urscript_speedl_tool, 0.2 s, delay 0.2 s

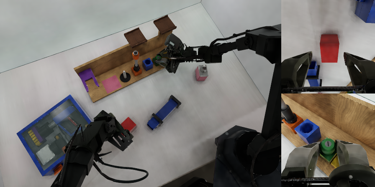R 75 723 447, -75 60 29, 38 2 93, 27. L -79 684 111, 16 98 15, -69 1 72, 67. Camera 763, -1 94 35, 100 1 0

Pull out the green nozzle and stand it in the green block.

speedl(in_tool([0.005, 0.005, -0.001, 0.01, 0.02, -0.03]), a=5) # right
rq_move(113) # right
speedl(in_tool([0.000, 0.000, 0.000, 0.00, 0.00, 0.00]), a=5) # left
rq_move(1) # left
